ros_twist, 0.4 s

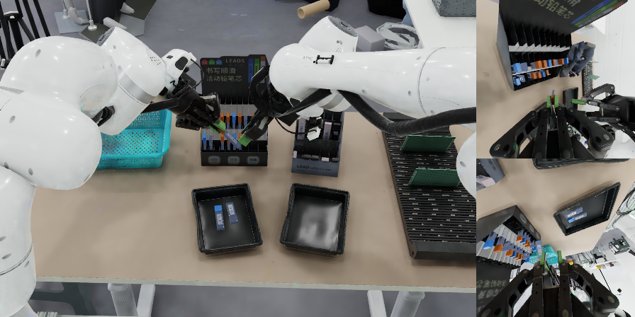R 548 60 166, 5 52 -85, -97 23 8, 25. L 595 128 152, 14 -66 -74, -8 -75 65, 6. Camera -405 53 968, 74 2 -68, 3 -100 0

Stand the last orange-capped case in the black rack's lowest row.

right_twist: {linear: {x: -0.052, y: -0.091, z: 0.019}, angular: {x: 0.00, y: 0.00, z: 0.00}}
right_gripper: {position: 0.026}
left_twist: {linear: {x: 0.049, y: -0.085, z: 0.025}, angular: {x: 0.66, y: -0.16, z: 0.15}}
left_gripper: {position: 0.000}
